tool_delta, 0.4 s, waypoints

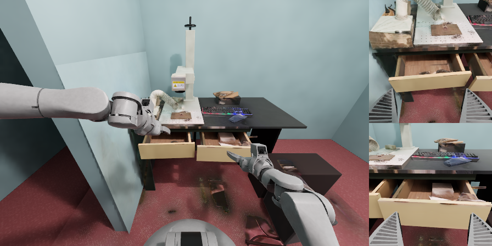R 296 501 544, 0 41 91, 100 0 0, 119. L -141 376 558, 4 69 72, 100 0 -6, 119. Base. Camera 510, 0 50 87, 100 0 0

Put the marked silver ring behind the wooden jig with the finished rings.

R500500500500500500499 L500500500500500500500 B517491500
